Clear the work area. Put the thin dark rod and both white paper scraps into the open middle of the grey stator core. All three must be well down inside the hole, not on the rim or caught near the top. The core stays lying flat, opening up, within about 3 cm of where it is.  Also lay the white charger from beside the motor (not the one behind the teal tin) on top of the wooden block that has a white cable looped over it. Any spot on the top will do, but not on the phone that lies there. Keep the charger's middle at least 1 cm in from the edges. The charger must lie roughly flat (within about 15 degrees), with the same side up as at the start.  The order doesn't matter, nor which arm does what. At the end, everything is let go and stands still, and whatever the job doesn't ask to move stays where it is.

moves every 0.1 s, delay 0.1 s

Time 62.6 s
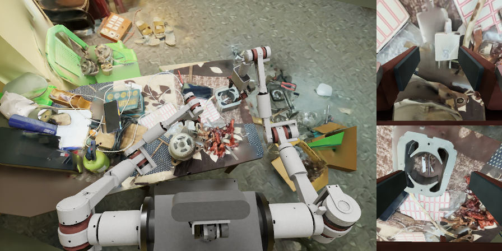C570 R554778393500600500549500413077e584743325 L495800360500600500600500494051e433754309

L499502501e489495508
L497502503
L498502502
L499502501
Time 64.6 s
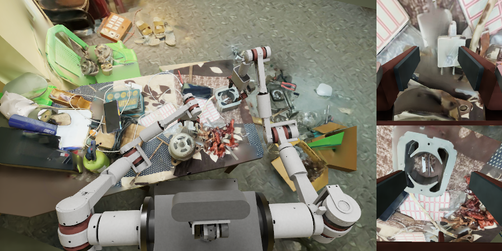C570 R554778393500600500549500413077e584743325 L494804361500600500600500494051e428752312

L500502500
L500502500
L500502500
L500503500
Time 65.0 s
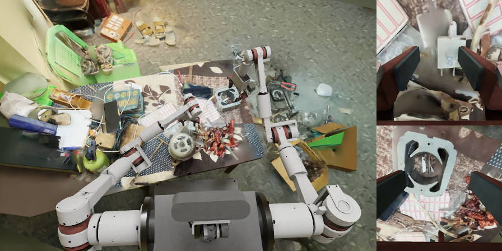C570 R554778393500600500549500413077e584743325 L494805361500600500600500494051e428753311

L499503500
L499502500
L500502500
L500503500
L500500500
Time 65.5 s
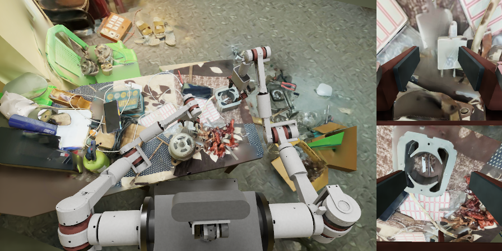C570 R554778393500600500549500413077e584743325 L494806361500600500600500493052e428753311

L500500500
L500500500
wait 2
L496500500
L493500501
L495500501
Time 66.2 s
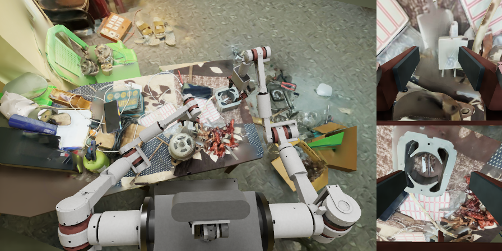C570 R554778393500600500549500413077e584743325 L493806361500600500600500493052e428753311

L496500500
L494501500
L493501501
L495500501
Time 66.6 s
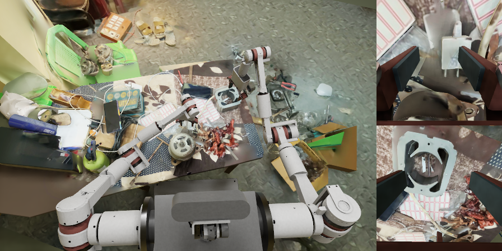C570 R554778393500600500549500413077e584743325 L491806361500600501600500494052e426754311

L498498500
L500497500
L508493499
L515489498
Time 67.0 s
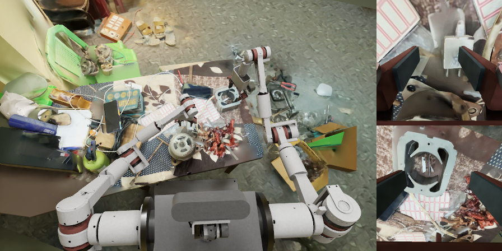C570 R554778393500600500549500413077e584743325 L490805361499600500600501494052e426753311

L511493499
L503498500
hold
hold
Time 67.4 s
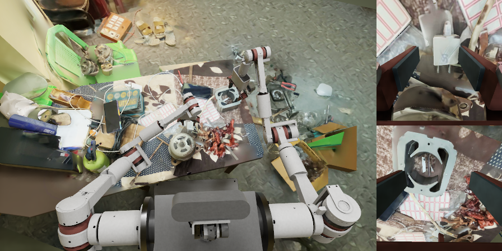C570 R554778393500600500549500413077e584743325 L494803361500600500600500494052e429752312

hold
L503502503
L506503506
L504506504
L501508501
L500509500
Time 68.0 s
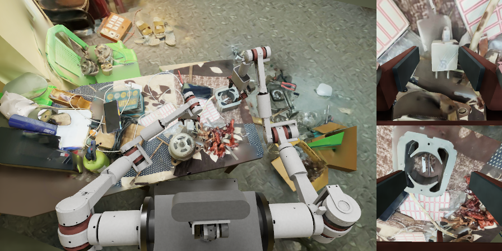C570 R554778393500600500549500413077e584743325 L495805362500600500600500494052e429751312

L500510500
L500506500500500500479
L499501499500501500479
L499499500500501500487
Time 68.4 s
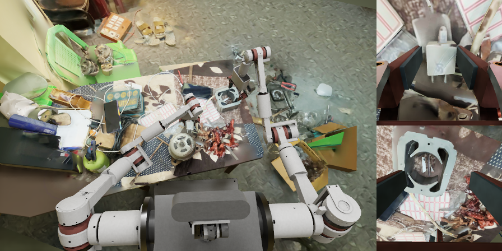C570 R554778393500600500549500413077e584743325 L495807362500600500600500494041e429752312

L500499500500500500494
L500499500500500500494
L500499500500500500494
L500488500500502500504
L499478500500504500500
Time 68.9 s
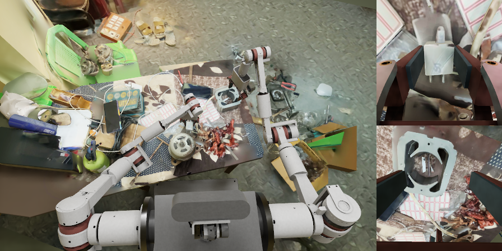C570 R554778393500600500549500413077e584743325 L495806362499600500600501492038e428751312

L487469500500506500500
L475464499500507500500
L466468499501507500500
L461473499501508500500
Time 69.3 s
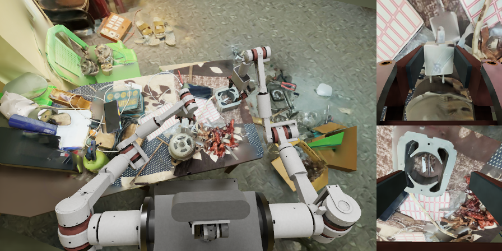C570 R554778393500600500549500413077e584743325 L486792361499600500598501482038e423749315

L467480499500506500500
L476485500500504500500
L487493500
L496498501
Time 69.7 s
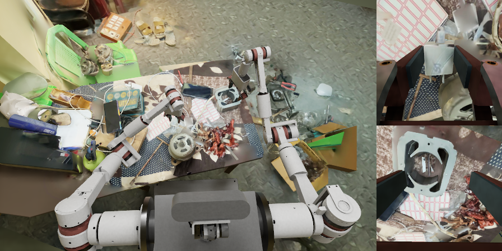C570 R554778393500600500549500413077e584743325 L475786360499600500597501476038e416749316

hold
hold
L497500501501500499500e499504497
L488502502501502498500e497513490
L475504501501503498500e496522481
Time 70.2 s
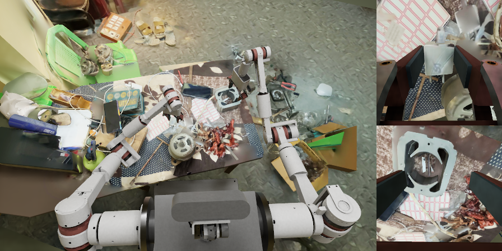C570 R554778393500600500549500413077e584743325 L473785360501600501596500473038e414752313

L461507499501502498500e495530472
L449512495e495534465
L440516489e494535461
L437518483499497500500e494532460
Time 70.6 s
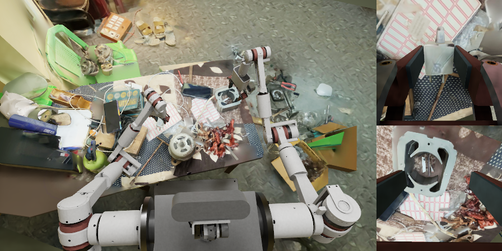C570 R554778393500600500549500413077e584743325 L455789359502600502596499471038e413762303

L440518478499496501500e495527463
L452515477498497502500e496519470
L471509484498498502500e498511482
L490503494e500504494
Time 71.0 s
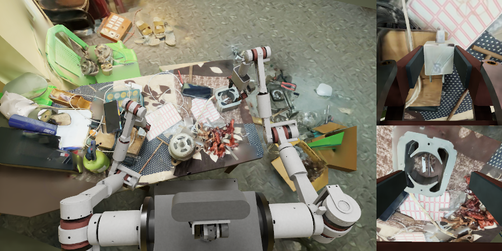C570 R554778393500600500549500413077e584743325 L432795349500600500597500475038e412772289

L498501499
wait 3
L500501500
L499502500
hold
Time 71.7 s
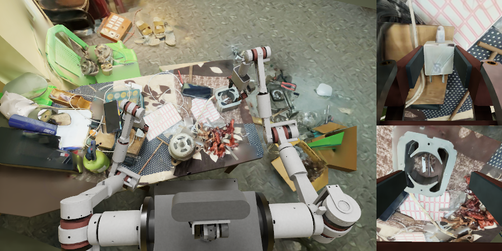C570 R554778393500600500549500413077e584743325 L431796349499600500597501475038e412773288

hold
L500502500
hold
L499502500
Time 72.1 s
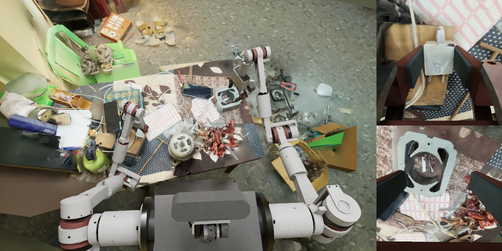C570 R554778393500600500549500413077e584743325 L431796349499600500597501475038e412773288

L499502501
hold
L500501500
L500502500
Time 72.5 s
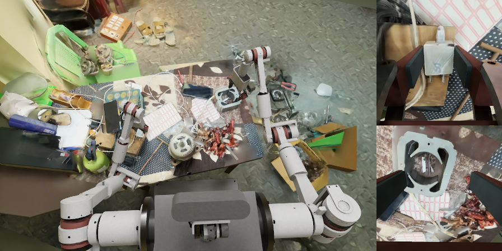C570 R554778393500600500549500413077e584743325 L430797349499600500597501475038e411773287

L500503500
L500500500
L500500500
L500500500
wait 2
L500500500500500500514
L500499500500500500512
L500499500500500500508
hold
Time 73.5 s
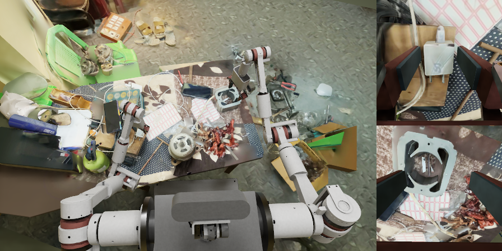C570 R554778393500600500549500413077e584743325 L430797349499600500597501475048e411773288

L500490500
L500480500
L500469501501500500529
L501462501501500500529
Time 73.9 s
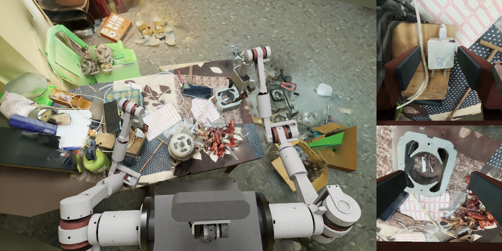C570 R554778393500600500549500413077e584743325 L429789348498600500597502475058e413770292

L501466502500500500519
L501474502
L500487501
L501496501
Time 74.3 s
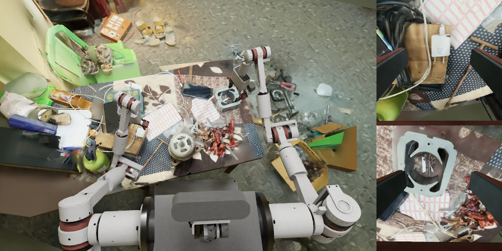C570 R554778393500600500549500413077e584743325 L430779349498600499597502475077e415766298

hold
hold
hold
hold
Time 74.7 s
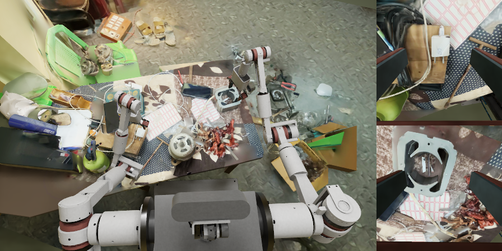C570 R554778393500600500549500413077e584743325 L430778349498600500597501475077e416766298

hold
hold
hold
hold
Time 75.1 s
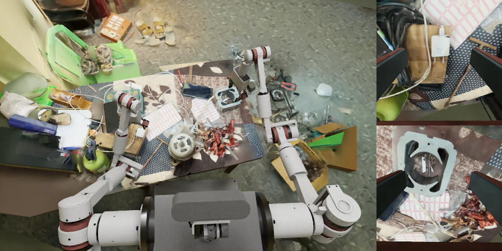C570 R554778393500600500549500413077e584743325 L430778349498600500597501475077e416766298

hold
hold
hold
hold
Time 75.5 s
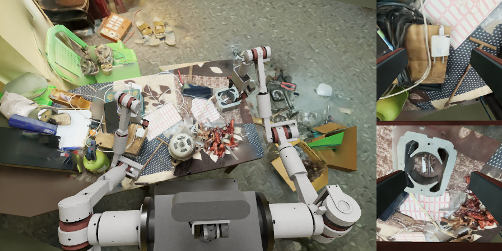C570 R554778393500600500549500413077e584743325 L430778349498600500597501475077e416766298

done
